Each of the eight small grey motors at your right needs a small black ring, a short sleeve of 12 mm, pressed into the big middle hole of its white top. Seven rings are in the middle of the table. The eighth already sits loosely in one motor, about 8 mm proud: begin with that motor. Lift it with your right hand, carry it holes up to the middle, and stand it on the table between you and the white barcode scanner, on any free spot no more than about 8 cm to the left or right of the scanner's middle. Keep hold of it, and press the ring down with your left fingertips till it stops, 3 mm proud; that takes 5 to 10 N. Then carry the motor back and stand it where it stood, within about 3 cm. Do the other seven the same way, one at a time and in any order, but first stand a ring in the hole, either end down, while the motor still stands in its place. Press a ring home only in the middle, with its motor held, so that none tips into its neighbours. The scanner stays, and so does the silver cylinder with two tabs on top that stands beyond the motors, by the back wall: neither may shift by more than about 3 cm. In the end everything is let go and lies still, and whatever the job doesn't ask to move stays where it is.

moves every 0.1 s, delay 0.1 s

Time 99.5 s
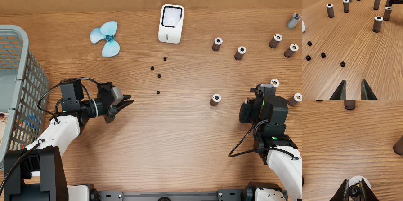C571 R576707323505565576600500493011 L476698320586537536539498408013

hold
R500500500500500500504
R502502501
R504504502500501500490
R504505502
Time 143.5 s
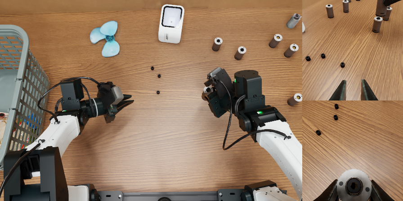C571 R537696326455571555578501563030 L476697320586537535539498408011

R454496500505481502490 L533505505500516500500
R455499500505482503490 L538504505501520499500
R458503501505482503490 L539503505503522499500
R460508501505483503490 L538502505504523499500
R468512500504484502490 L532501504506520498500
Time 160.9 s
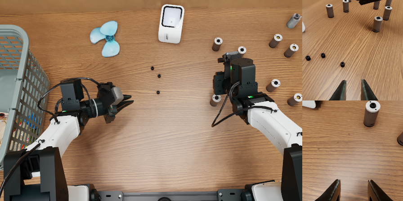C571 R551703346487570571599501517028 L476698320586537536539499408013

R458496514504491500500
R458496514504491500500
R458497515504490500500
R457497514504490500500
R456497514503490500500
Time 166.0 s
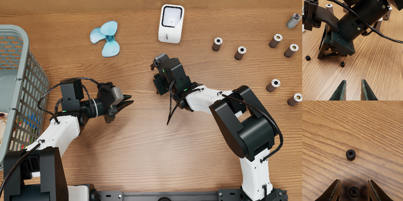C571 R499723356459566563584500555028 L476698320586537536539498408013

R502504498499500499491
R502504498
R502504498
R502504498
R502490498499500499504
R502477498499501499490
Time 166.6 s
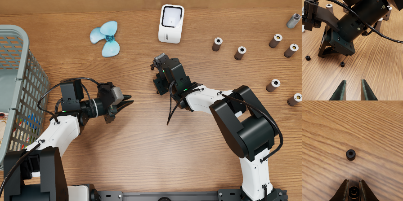C571 R499723356459567563584500555011 L476698320586537536539498408013

R512467501499503500490
R521458506501505501504
R529453514504508503500
R537453520506510504500
R543461520505511503490
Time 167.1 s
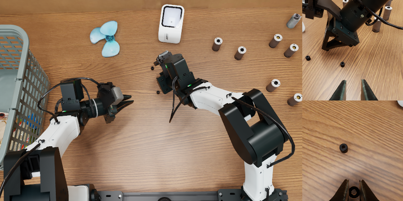C571 R505717355463571561585500552011 L476698320586537536539498408013

R545469516503511502490
R546474513502511501504
R546475512503511501500
R547476511503511502500
R547478509502511501490
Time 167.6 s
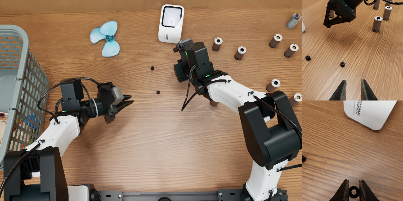C571 R521710363471569567592500540011 L476698320586537536539498408013

R548481508501511501490
R547481508502512501504
R547480510503512501500
R547478510503512501500
R548478510503513501490
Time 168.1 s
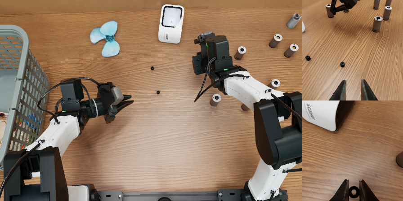C571 R538708367481569570596499526011 L476698320586537536539498408013

R547475512504513501490
R547472515505513501504
R548469517505514501500
R548467519506515501500
R548470518505515501490
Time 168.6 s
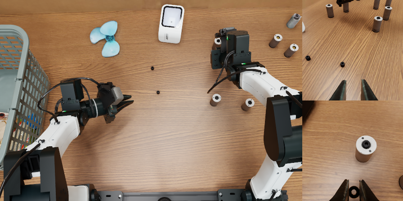C571 R554708370490571570599499514011 L476698320586537535539498408013

R548474516505515501490
R549477515504515500504
R550482514503514500500
R550486514502514500500
R550490514501514500490
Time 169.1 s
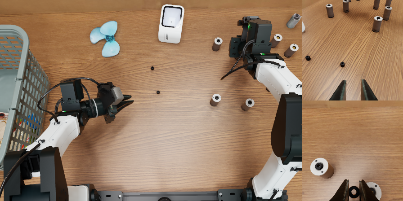C571 R572700377503567574600499497011 L476698320586537536539498408013

R550491513501514500490
R550490513501514500504
R551490513501514501500
R551491513502514500500
R550492512502513500490
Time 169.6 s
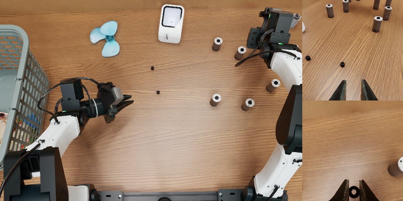C571 R590699383513568572599499483011 L476698320586537535539498408013

R547496510501512500490
R544497510501511500504
R536499507501509500500
R530500505501508500500
R524502503501507500490
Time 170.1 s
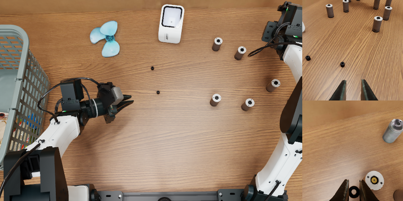C571 R604700387521568571596499473011 L476698320586537535539498408013

R522504503501507500490
R518506502502506500504
R516505502502506500500
R513504500502505500500
R512503499501505500490
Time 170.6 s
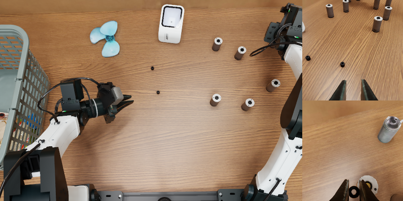C571 R607704389522568570595499470011 L476698320586537535539498408013

R511504498501505500490
R511507497500505500504
R511510496500505501500
R510512495499505501500
R510510494499504501490
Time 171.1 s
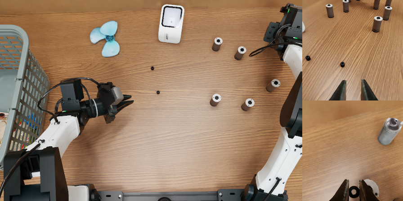C571 R608705390523566571595500469011 L476698320586537535539498408013

R510508493499504501490
R510507493499504500504
R509507493499504501500
R509508492498504501500
R509508492498504501490
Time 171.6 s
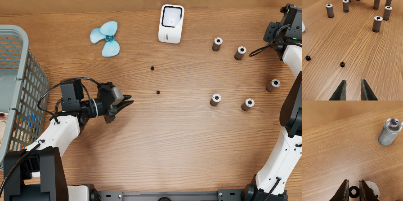C571 R608705390523566571595500469011 L476698320586537535539498408013

R508507493498504500490
R505505495499503500504
R502502498
hold
R500499501500500500490
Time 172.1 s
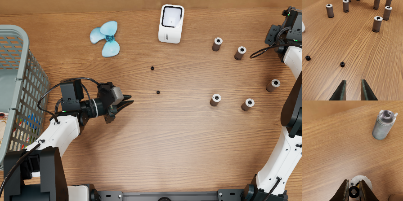C571 R610707388526567569594500466011 L476698320586537535539498408013

hold
R503500501501500500504
R505501501
R507502501
R506504501501501500490
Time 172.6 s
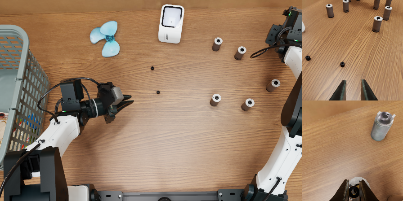C571 R611707389526567570594500465011 L476698320586537535539498408013

R504504502
R501503502500500500504
R500502501
hold
R500499501500500500490
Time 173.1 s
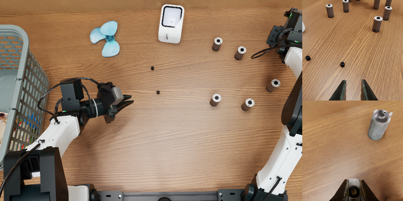C571 R613709389527567570593500464011 L476698320586537535539498408013

R500498501
R500498501501500500504
R500498501
hold
R500499501500499500490
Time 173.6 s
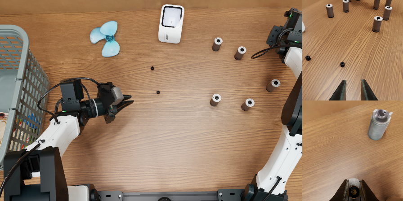C571 R613709389527567570593500464011 L476698320586537535539498408013

hold
R500498501500499500504
hold
R500498501
R500498501501500500490
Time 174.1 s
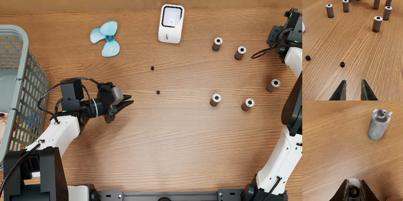C571 R613709389527567569593500464011 L476698320586537535539498408013

R499498501
R499499501501499500504
R499501501
R499503501500500500500
R500505500499500500490
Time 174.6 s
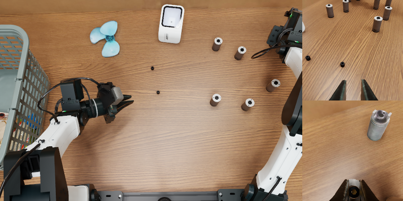C571 R613709389527566570593500464011 L476698320586537535539498408013

R500506500
R499504501500500500504
R499502501
R499501501500500500538
R499501501500500500537
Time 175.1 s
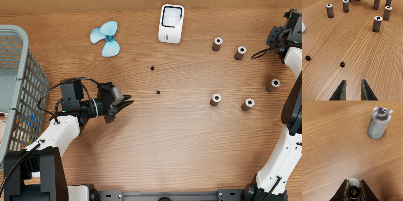C571 R613710389527567569593500464019 L476698320586537535539498408013

R499501501500500500520
hold
hold
hold
R499504499
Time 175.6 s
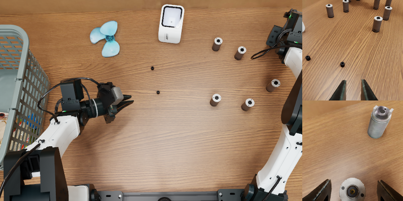C571 R613711389527567569593500464047 L476698320586537535539498408013

R499508498
R499513496
R498519493
R497522491496500501500
R497523491495500501500
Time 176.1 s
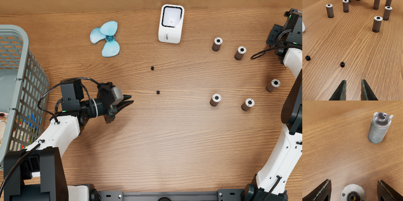C571 R613710390528564572593500464047 L476698320586537535539498408013

R497521492496500501500
R498520493497500501500
R498518492497500501500
R498516492496500501500
R497513492496499501500
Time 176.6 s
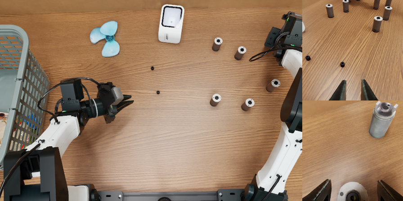C571 R613714390527565571593500464047 L476698320586537535539498408013

R497511492497500501500
R497511493497500501500
R497511493497500501500
R498509494
R499506495
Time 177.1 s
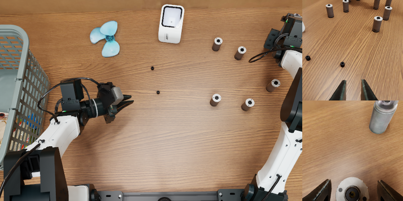C571 R613716389527567569593500464047 L476698320586537535539498408013

R499503497
hold
hold
hold
R500500500500500500470
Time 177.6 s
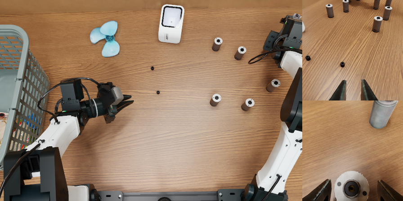C571 R613718388527568569593500464047 L476698320586537535539498408013

R500499500500500500470
R500499500500500500486
R500499500500500500489
R500499500500500500489
R500499500500500500489
R500484500
R500469500
R501468501
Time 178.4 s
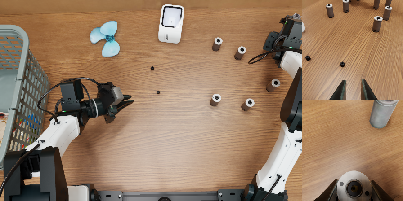C571 R612718387526569568593500464030 L476698320586537535539498408013

R499455503504496499490
R497441505506493498490
R496434507507491498490
R492425508511489497490
R496430512513492497490
